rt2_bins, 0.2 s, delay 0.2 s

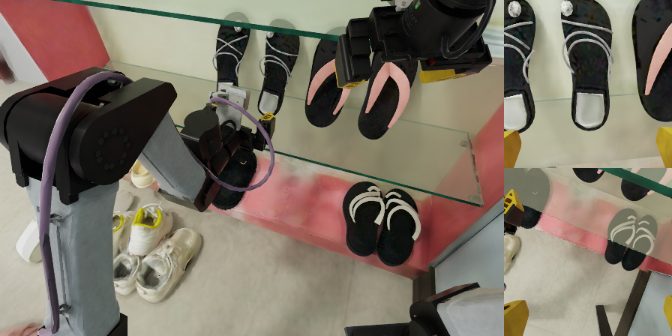R 273 -180 680, 44 -3 -90, -1 -100 3, 94. L 455 9 495, 89 -46 -1, -46 -89 -3, 93. Camera -46 13 887, 65 -1 -76, -5 -100 -3

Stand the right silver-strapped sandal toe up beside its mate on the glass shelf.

0 128 128 128 128 128 128 0 128 129 127 128 128 128 0
